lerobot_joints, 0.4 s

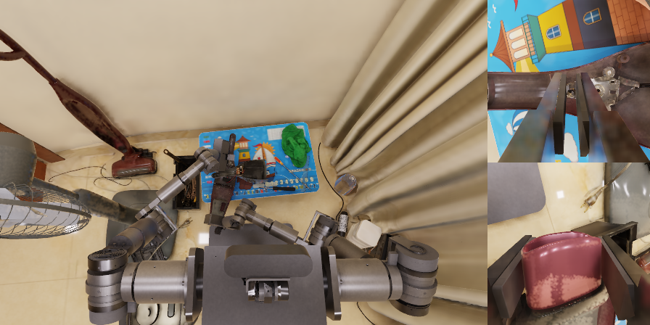R joints 123 -112 -154 -51 28 61 -110, 220 186 17, 8 40 -91, 17 90 41, 37. L joints -110 -90 140 -79 -18 67 54, 538 108 92, 25 -36 -90, -94 15 -32, 6. Camera 56 42 1448, 32 0 -95, -1 -100 0
{"right_j1.pos": 122.6, "right_j2.pos": -111.6, "right_j3.pos": -153.9, "right_j4.pos": -50.5, "right_j5.pos": 28.5, "right_j6.pos": 61.2, "right_j7.pos": -110.0, "right_grip.pos": 46, "left_j1.pos": -110.2, "left_j2.pos": -90.2, "left_j3.pos": 139.9, "left_j4.pos": -79.5, "left_j5.pos": -18.4, "left_j6.pos": 67.1, "left_j7.pos": 53.8, "left_grip.pos": 7}

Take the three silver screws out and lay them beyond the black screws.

{"right_j1.pos": 122.5, "right_j2.pos": -111.6, "right_j3.pos": -154.0, "right_j4.pos": -50.4, "right_j5.pos": 28.3, "right_j6.pos": 61.3, "right_j7.pos": -109.8, "right_grip.pos": 42, "left_j1.pos": -109.1, "left_j2.pos": -93.6, "left_j3.pos": 135.8, "left_j4.pos": -78.0, "left_j5.pos": -17.2, "left_j6.pos": 65.8, "left_j7.pos": 45.1, "left_grip.pos": 3}
